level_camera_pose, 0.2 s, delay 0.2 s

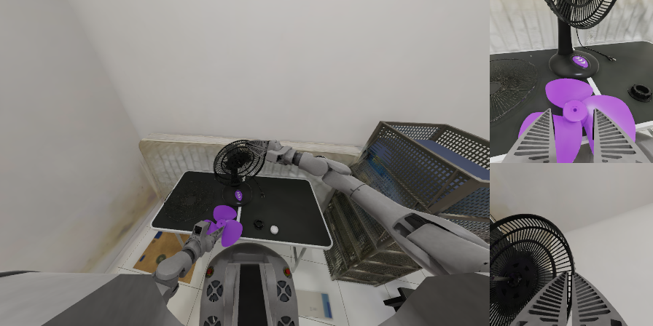R 18 364 616, -81 5 58, 15 -95 29, 4. L -153 726 371, 23 60 77, 96 1 -29, 69. Base. Camera 811, 0 62 78, 100 0 0
R505591404419505558515405529004 L462682343523560577596501471069 B500500500

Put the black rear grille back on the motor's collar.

R504591406419505558515405529000 L462682343523560577596501471070
